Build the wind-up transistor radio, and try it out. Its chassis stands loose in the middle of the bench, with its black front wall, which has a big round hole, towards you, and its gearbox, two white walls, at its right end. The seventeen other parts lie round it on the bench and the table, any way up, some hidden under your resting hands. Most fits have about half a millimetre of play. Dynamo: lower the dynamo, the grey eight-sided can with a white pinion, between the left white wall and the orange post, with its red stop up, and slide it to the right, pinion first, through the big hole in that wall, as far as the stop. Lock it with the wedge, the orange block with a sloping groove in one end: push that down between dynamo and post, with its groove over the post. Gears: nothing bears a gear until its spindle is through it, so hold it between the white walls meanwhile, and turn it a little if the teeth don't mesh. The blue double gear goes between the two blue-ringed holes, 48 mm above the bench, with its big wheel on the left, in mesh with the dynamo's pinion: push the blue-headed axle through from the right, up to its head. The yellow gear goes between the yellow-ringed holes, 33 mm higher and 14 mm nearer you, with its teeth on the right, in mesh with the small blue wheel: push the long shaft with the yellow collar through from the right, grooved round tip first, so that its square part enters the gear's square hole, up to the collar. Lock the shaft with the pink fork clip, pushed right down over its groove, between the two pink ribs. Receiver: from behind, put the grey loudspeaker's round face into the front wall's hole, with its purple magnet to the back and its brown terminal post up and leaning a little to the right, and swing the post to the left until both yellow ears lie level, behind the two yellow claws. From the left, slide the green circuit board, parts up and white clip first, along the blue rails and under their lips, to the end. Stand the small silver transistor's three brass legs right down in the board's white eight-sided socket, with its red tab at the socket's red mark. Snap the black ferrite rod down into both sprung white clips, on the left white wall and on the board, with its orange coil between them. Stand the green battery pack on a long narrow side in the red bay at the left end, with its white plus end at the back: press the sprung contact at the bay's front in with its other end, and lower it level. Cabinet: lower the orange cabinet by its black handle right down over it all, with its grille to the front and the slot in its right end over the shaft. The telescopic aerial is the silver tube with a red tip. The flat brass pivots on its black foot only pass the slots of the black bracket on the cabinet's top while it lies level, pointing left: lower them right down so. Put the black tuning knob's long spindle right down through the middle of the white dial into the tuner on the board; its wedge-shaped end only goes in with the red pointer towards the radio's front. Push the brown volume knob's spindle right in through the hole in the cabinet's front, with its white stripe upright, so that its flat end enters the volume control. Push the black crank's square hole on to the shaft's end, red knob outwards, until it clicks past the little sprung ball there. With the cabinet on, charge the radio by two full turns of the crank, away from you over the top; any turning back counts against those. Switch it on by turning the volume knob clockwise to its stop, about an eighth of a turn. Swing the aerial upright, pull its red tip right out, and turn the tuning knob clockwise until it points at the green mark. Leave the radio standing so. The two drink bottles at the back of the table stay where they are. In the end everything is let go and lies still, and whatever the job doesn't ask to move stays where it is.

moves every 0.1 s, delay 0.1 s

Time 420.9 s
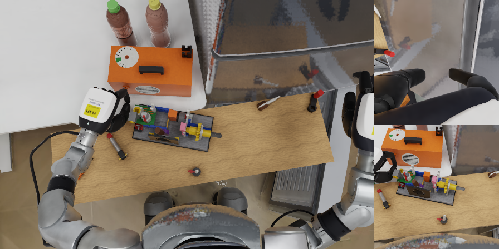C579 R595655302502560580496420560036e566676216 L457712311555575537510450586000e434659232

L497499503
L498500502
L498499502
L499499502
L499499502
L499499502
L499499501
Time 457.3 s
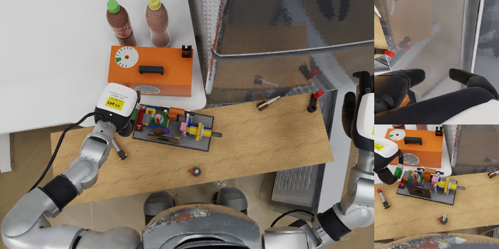C579 R595655302502560580496420560037e566676216 L462705302520597511521485597051e427642230

hold
Le500513492
Le501526485
L499495505503500501490e504535481
L496491509504500502490e508535483
L494495506502499502490e512537483
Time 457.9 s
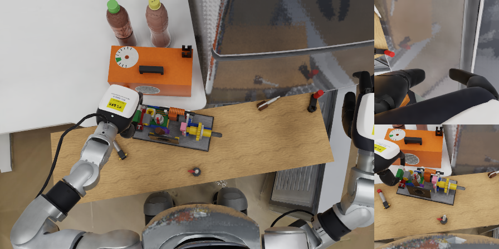C579 R595655302502560580496420560037e566676216 L464705302521597512521483596051e428650226

L493500500e512532485
L491504496499498502490
L490506494498497502490
L495507494497498501490
L498505495
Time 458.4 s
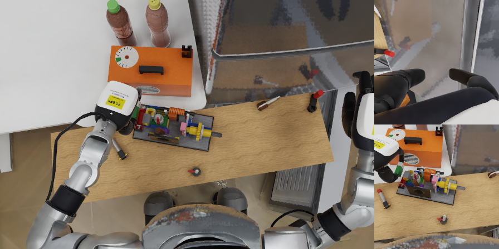C579 R595655302502560580496420560037e566676216 L463705303519597512521483596051e430657223

L500504496
L500503498
hold
hold
hold
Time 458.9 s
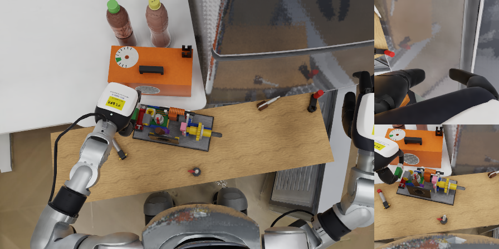C579 R595655302502560580496420560037e566676216 L463705302519598511521484596051e431659222

hold
L504505498500499498490
L507508497499498498490
L508509498499498497490
L507507499
L505507498
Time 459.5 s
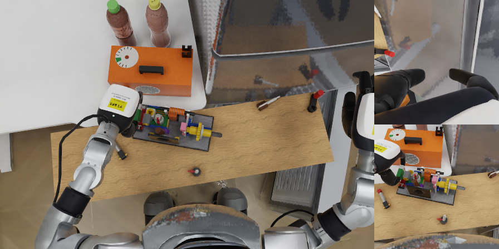C579 R595655302502560580496420560037e566676216 L465708301522597511519485597051e432660222

L502508499
L502506500
L502507499
L503509499
L502507499
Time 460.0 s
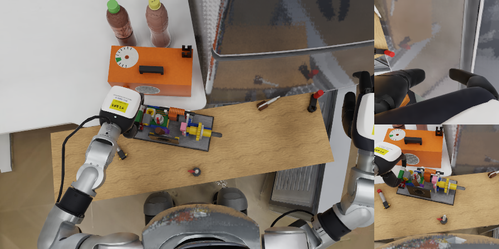C579 R595655302502560580496420560037e566676216 L465710301522597511518485597051e433661222

L503505499
L503501499
L503501499
L503501499
L503501499
L502500500
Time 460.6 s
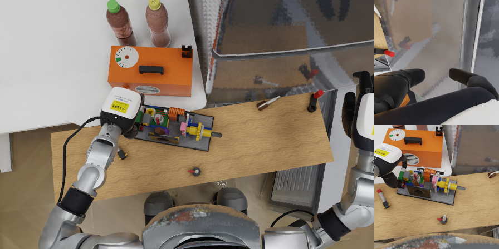C579 R595655302502560580496420560037e566676216 L465712301522597511518485597051e433662222

hold
L502499500501499500490
L501499501
L501498501
hold
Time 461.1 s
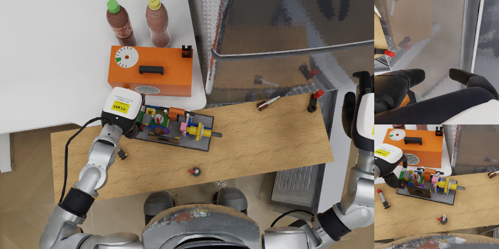C579 R595655302502560580496420560037e566676216 L465711301522597512518484597051e433662222

hold
hold
L500502500
L500504500
L499506499
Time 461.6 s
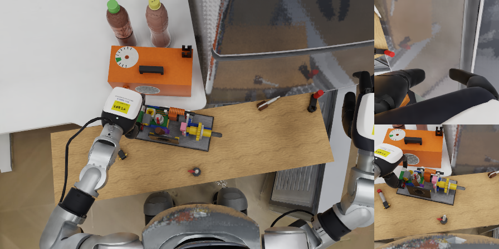C579 R595655302502560580496420560037e566676216 L466712301522597512518484597051e433662222

L498507499
L499506499
L500505499
L499503499
L499502499
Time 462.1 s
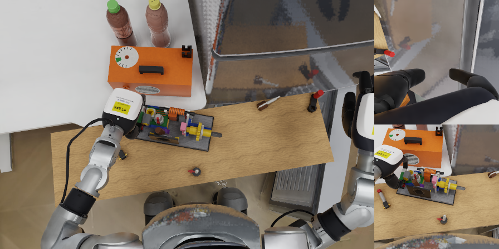C579 R595655302502560580496420560037e566676216 L465713301522597512518484597051e434663222

hold
hold
hold
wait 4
L499501498498501501490
L499502495497501501490
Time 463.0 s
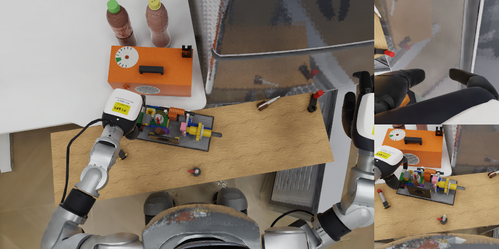C579 R595655302502560580496420560037e566676216 L465713301521597512518484597051e434663222

L499504494495501501490
L500505495494500500490
L500507493492500501490
L500509492492500501490
L500509492493500501490
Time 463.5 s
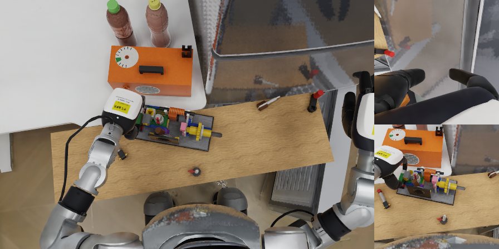C579 R595655302502560580496420560037e566676216 L465714300519598507519489598051e433662223

L500508492495500500490
L500508492495500500490
L500508492495500500490
L500508492495500500490
L500508492496500500490
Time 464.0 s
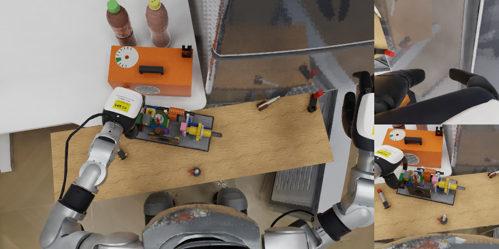C579 R595655302502560580496420560037e566676216 L465714301519598506519490598051e433662224

L500508492496500500490
L499507493496500500490
L499508491496500500490
L499509490496500501490
L499509489496500501490
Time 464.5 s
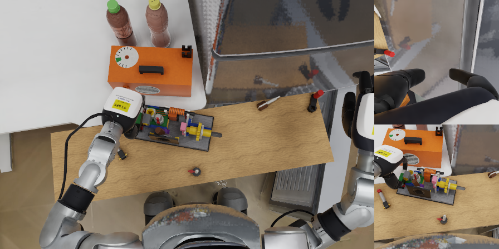C579 R595655302502560580496420560037e566676216 L465714301520598506519490598051e433662223

L498509488495500501490
L499509488495500501490
L499509489495500501490
L499503496
L500502497
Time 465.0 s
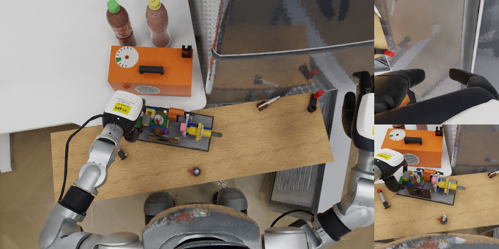C579 R595655302502560580496420560037e566676216 L465716298519598502519494598051e433662223

L500502497
L500502497
L500502497
L500502497
L500502500
L500502503498500501490
L501502506497500501490
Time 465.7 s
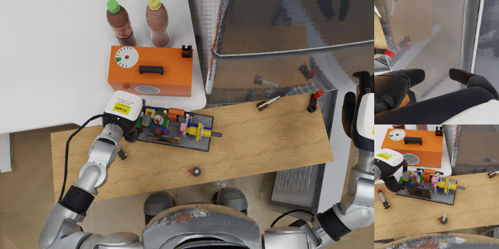C579 R595655302502560580496420560037e566676216 L465716298519598501519495598051e433662224

L501502507497500501490
L500502505
L500503503
L500503502
L500503502
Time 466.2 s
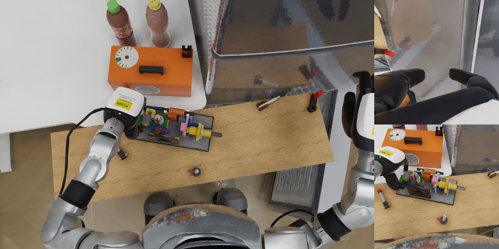C579 R595655302502560580496420560037e566676216 L465716299518598498520498598051e434662226

L500502502
L501502501
L501502502
L500502502
L500502501
L500500500500500500490
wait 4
L499500500500500500532
L500500500500500500532
L500500500500500500525
L501496505502500499507
L501495506
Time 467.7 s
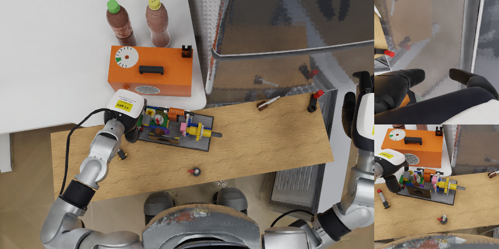C579 R595655302502560580496420560037e566676216 L465717297517598495520502598069e434662226

L501495506
L501495506
L501495506
L500496505
L500497503
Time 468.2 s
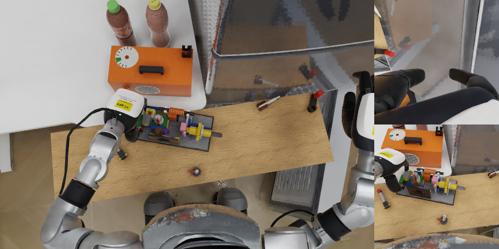C579 R595655302502560580496420560037e566676216 L465717298518598496520500598069e434662226

L500498502
L500498502
hold
hold
hold
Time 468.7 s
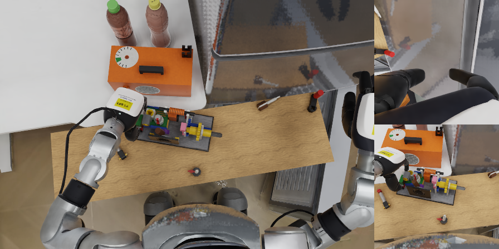C579 R595655302502560580496420560037e566676216 L465716299518598497520500598069e433661226

hold
L497494501
L493487501
L489477502
L488469503
L490459510501501496500
L493451516501500493500
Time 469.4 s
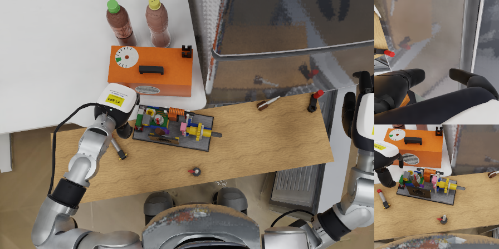C579 R595655302502560580496420560037e566676216 L459706301518598497520499598069e431657228

L506455524501499487476
L515464529500498483476
L521473530499497481476
L521476529498497481490
L520479527498497482500
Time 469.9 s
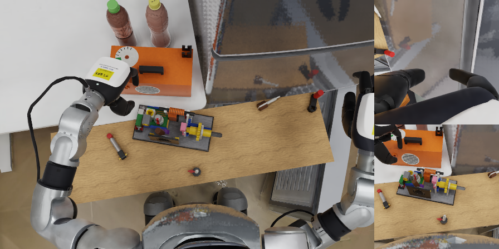C579 R595655302502560580496420560037e566676216 L466689314540592501517492598038e433654237

L519480525498498483500
L519487525499498484500
L519492523499498485500
L517496520499499487500
L511504513500500491500
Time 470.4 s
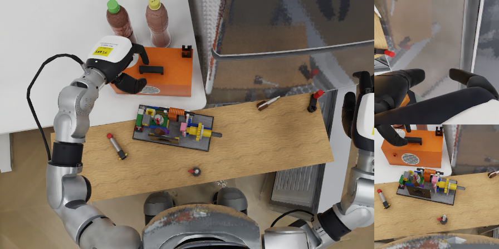C579 R595655302502560580496420560037e566676216 L474683326560580503510489599038e439655246

L507511507500500495500
L506512504
L506510503500501499500
L504510501
L504508501
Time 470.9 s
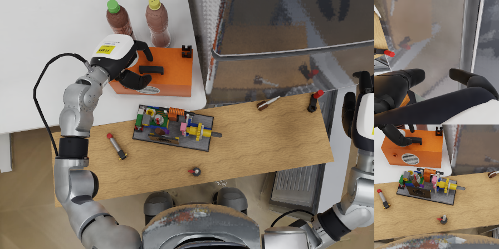C579 R595655302502560580496420560037e566676216 L475688328563577503508489599038e441656248

L504506501
L504508500
L503508500
L504505500
L503503499
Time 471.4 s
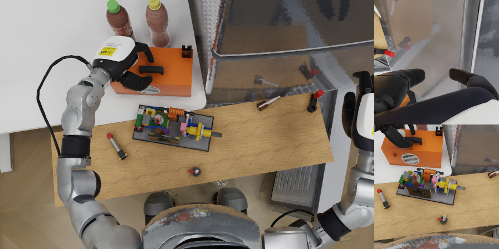C579 R595655302502560580496420560037e566676216 L475691329563577504508488599038e442656249

L503501499
L503500499
L503500499
L504500499
L503499499
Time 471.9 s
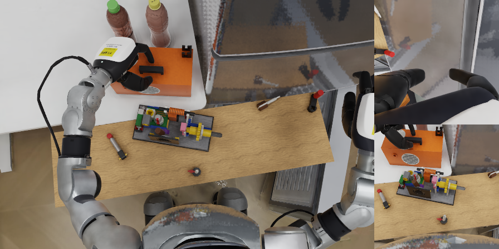C579 R595655302502560580496420560037e566676216 L476691328563577503509488599038e442657249

L502499500
L502498500
L502498500
L501498501
L501498501
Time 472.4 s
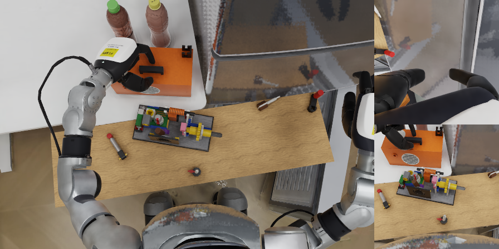C579 R595655302502560580496420560037e566676216 L476691328563578503510488599038e442657249

hold
hold
hold
L500503500
L500506501
L500509501500500499500
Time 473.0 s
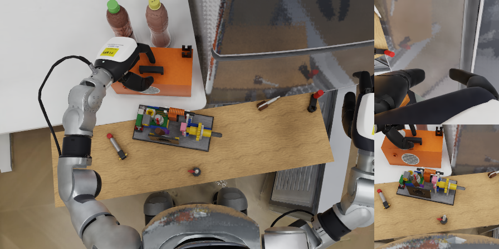C579 R595655302502560580496420560037e566676216 L476691329564577503509488599038e443657249

L500510501
L500507500
L499504500
hold
L499502499
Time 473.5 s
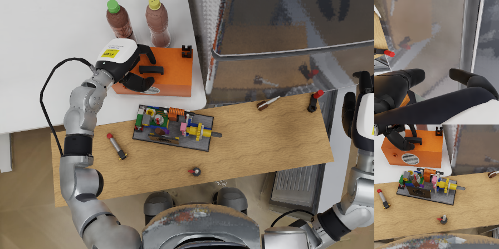C579 R595655302502560580496420560037e566676216 L476694329565576503509488599038e443657249

hold
hold
L500501499501501501465
L500501499500501500465
L500500499500501500491
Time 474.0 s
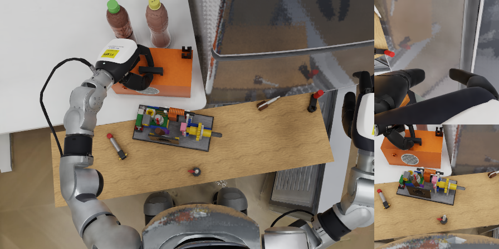C579 R595655302502560580496420560037e566676216 L476694329564577503510488599015e443657249

L500500500500500500490
L500500500500500500490
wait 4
L500495500
L500491500
L500487500
L500484502
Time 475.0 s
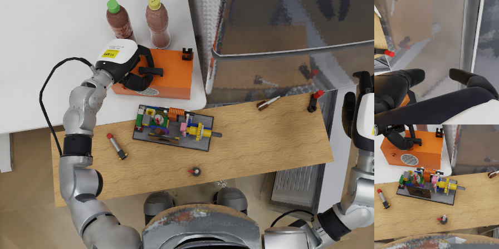C579 R595655302502560580496420560037e566676216 L476693328563578502511489599016e443657249

L501479503
L501476504502499498490
L501474504503499498490
L501473505503499498490
L501472504502499498490
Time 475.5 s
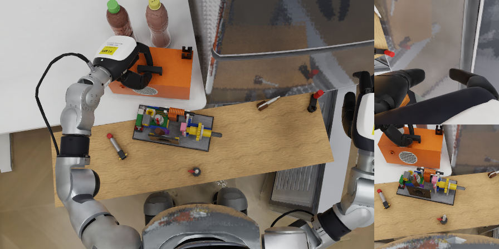C579 R595655302502560580496420560037e566676216 L476688328562578501511490599016e442655249

L501472504502499498490
L500475503501498498490
L500477502
L500478500500498499490
L499478498499497499490
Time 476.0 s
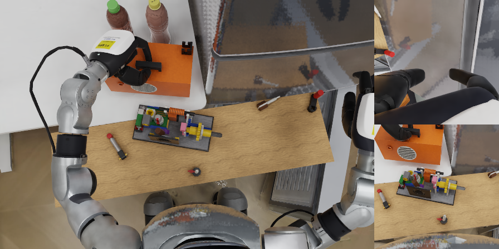C579 R595655302502560580496420560037e566676216 L476681327562578500510491599016e440653249

L498475494496496500490
L497472491494495500490
L497468484491493502490
L496466479488492502490
L495466472485490503490
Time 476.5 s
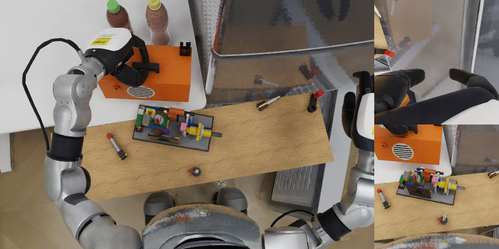C579 R595655302502560580496420560037e566676216 L475671321560580494504504600016e438647250

L495469468482490504490
L496470461480489504490
L498470457480489504490
L504468455484493502490
L510467456489496500490
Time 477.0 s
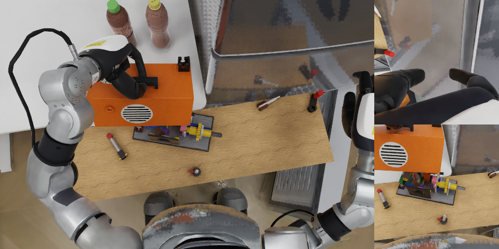C579 R595655302502560580496420560037e566676216 L477655303556580478494530595016e437635251

L518473467499503496490e494477492
L525480477506508493490e493490491
L527495489511512492490
L526501498515512491490
L519513506517509491490
